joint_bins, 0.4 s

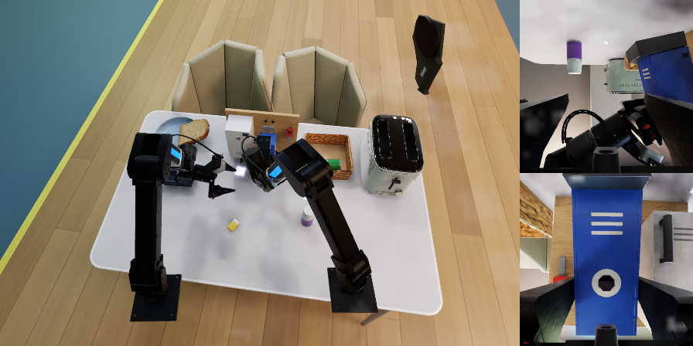R joints 37 132 68 30 38 23, 490 -60 168, 86 -15 -49, 16 99 -3, 62. L joints -4 141 76 -16 67 81, 386 70 151, -4 -91 -41, 100 -4 1, 83. Camera -191 -28 1101, 54 0 -84, -4 -100 -3

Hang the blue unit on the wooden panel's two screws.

126 130 133 125 127 128 64 128 128 128 128 128 128 254
